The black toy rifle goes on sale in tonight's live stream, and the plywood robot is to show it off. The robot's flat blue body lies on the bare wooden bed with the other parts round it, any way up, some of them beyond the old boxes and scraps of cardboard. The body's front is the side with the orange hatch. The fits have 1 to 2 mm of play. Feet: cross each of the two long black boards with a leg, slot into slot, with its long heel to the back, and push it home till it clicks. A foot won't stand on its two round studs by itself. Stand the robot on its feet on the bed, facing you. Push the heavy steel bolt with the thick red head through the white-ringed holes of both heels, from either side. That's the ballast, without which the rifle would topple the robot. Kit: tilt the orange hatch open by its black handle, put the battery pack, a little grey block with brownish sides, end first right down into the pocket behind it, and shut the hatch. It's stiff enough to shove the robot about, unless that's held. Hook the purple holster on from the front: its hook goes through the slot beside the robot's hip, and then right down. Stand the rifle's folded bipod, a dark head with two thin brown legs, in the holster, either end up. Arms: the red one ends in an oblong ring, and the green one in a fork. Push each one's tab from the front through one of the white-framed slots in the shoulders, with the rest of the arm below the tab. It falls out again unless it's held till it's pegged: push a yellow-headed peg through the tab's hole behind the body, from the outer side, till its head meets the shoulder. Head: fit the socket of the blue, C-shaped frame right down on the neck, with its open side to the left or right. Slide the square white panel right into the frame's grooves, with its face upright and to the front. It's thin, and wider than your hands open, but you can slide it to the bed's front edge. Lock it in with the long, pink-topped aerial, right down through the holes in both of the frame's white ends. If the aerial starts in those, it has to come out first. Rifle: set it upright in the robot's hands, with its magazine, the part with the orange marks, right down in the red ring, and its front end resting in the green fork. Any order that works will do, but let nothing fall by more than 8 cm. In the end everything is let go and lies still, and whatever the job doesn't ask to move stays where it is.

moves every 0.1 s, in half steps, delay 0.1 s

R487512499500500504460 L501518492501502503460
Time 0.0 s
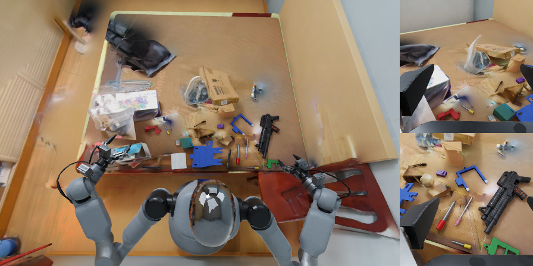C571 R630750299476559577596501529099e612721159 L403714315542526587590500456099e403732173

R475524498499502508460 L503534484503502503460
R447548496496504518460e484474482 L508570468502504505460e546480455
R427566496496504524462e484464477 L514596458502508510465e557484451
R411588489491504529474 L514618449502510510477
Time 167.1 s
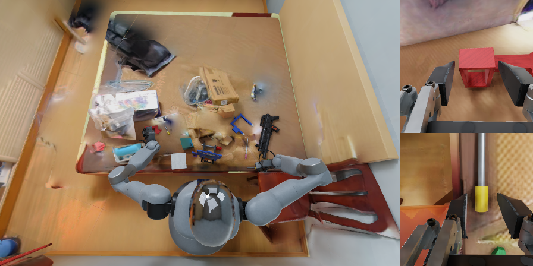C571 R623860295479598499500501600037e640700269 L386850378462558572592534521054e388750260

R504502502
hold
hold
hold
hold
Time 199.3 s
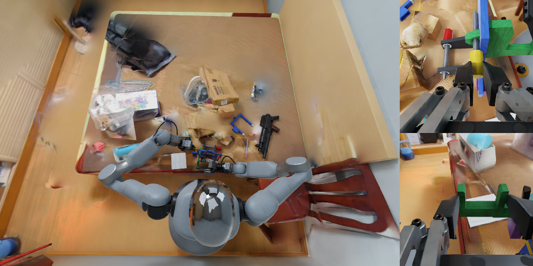C571 R498807293407533515517502599054e633720274 L495804321569571490482504402015e382738262

hold
R500500500500498500514 L501498498500500500540
R500500500500498500514 L501498498500500500540
R499502502498500499512 L500498500500500500540
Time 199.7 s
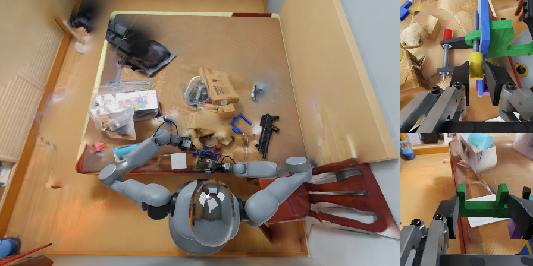C571 R498807293407533515516501599058e633720274 L496804321569571490482504402030e382738262

R502504501 L499500502500500500540
R503504499 L499500502500500500537
R501504498 L499500502500500500525
R501504498 L499500502500500500510
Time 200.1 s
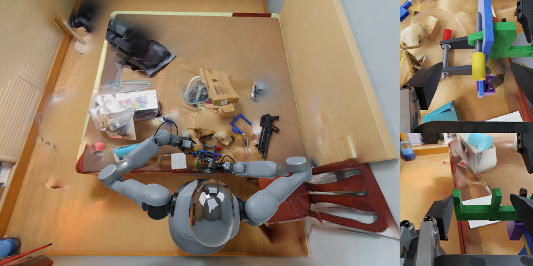C571 R498807294407533515516502599066e633720274 L496804321569571490482504402084e382739262

R503504499
R503504499
R501504498
R501504498
R503504499
R503504499
R519498496 L488486503
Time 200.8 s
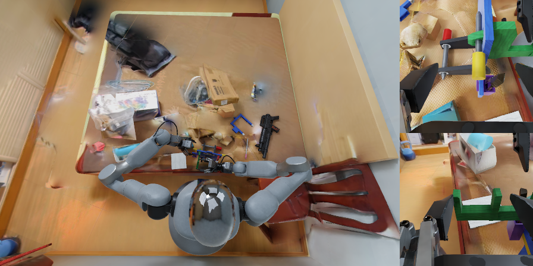C571 R498807294407533515516502599066e634719274 L496804321569571490482504402090e382738262

R536490494 L474472504
R534450507 L455488508509512509500
R523412521 L444514508519528517500
R508382536e540452435 L446548509524538524500
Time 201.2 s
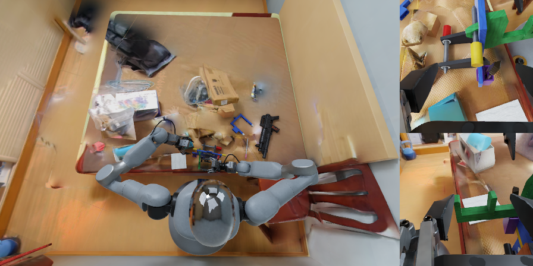C571 R503800295407534514516503599066e638714268 L489802322566575488474508404090e381736262

R502372540e537462431 L450570508527544527500
R502364545 L456576505525546528500
R502366545 L454576506526546529500
R518380554503504499500 L454576506527546527500
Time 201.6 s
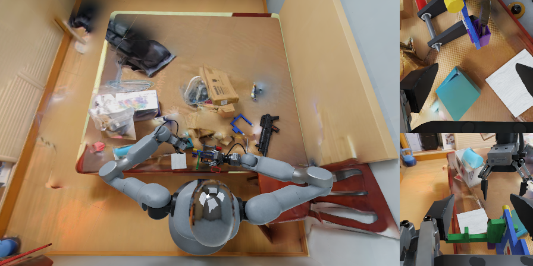C571 R505775303407533515517503599066e645704257 L478816324544589487442517420090e383737267

R532390565501506498500e516482448 L455576502527546527500
R564442577498512495500e515496446 L455576504526546529500
R588486587499516493500 L460574502526546529500
R602544580496520489500 L462572501527546527500
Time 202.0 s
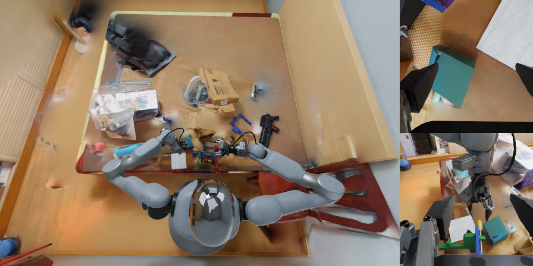C571 R513758316408535519522503598066e648700248 L467832327520598497415516449090e385739269

R601568573496520489500 L461574498525546527500
R600588560493518490500 L468566494521540522500e507524485
R601592558493518490500 L473556492518534519500e505524483
R601594558491520490500e500522496 L481540494511522514500
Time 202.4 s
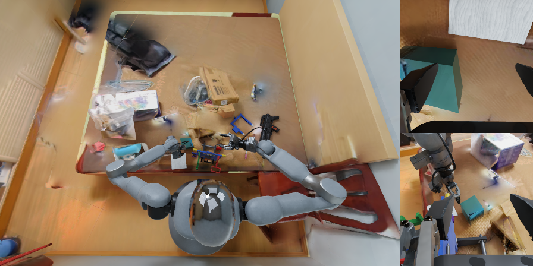C571 R533770331414541530534503594066e649701244 L459846329502599513402505480090e387742269

R599594557491520490500e498526499 L488528492505514509500
R599592557493518490500 L497514497503508503500
R599590557495518491500 L498508495
R602592556493518490500 L500504496
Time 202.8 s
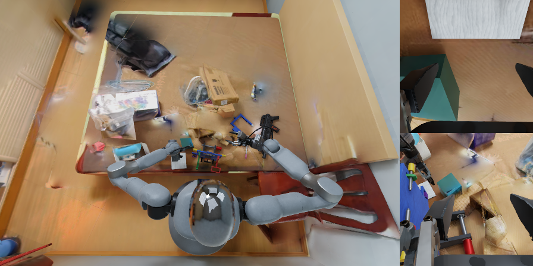C571 R552787343421548538546504589066e648705245 L456850329498598517401500489090e387744267

R603596555491518490500 L500502496
R601594554493518490500 L500502496
R601594554493518490500e489538526 L500502496
R602596552492518488500e486544527 L500502496
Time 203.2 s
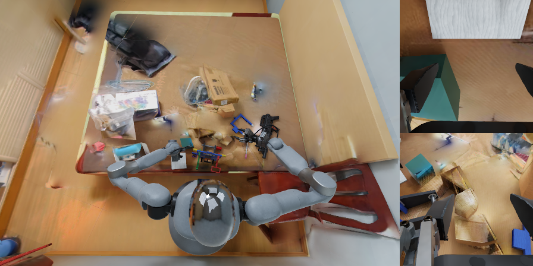C571 R571804355429554546556504583066e646709251 L456850329498598518401500490090e387744267

R603592555494520489500 L500502496
R599594553495518491500 L500502496
R600600547493518490500 L500502496
R594610535493516490500
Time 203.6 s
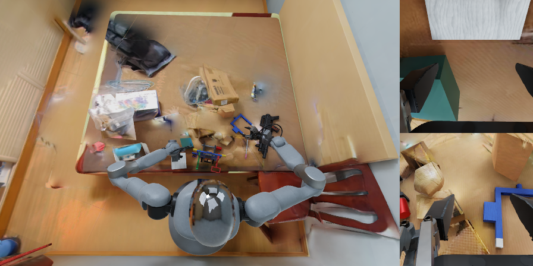C571 R590821366438559552566502575066e642718258 L456851328498598517401500490090e387744267

R585616525495516491500e459576532
R556614497494510493500e464576517
R529600478497506497500
R512572477
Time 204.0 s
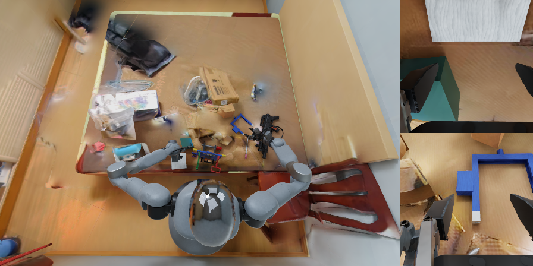C571 R602842370445563555572501570066e635730264 L456851328498599517401500490090e387744267

R506552481
R507526490
R506514492
R504506495
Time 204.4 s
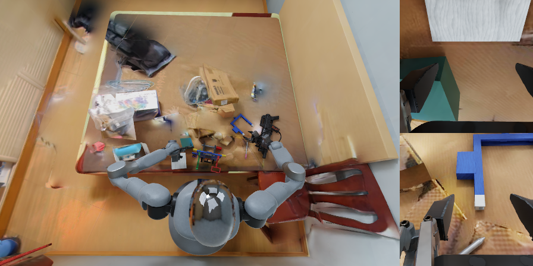C571 R603850367446563556572501569066e632735265 L456851328498599517401500490090e387744267

R502506496
R500504496
R500504496
R500504496
R502504496
R502504496
R501504494
R502506495
R502506496
R502506496
